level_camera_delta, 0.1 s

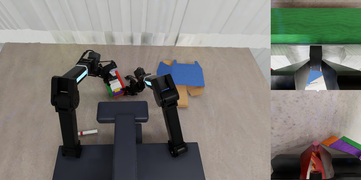R -56 929 486, -66 75 -4, -71 -63 -31, 14. L -140 838 559, 52 83 22, -40 0 92, 18. Camera 945, 1 87 49, 100 -1 0

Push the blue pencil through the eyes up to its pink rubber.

R502499505503501499515 L502517498499501504482
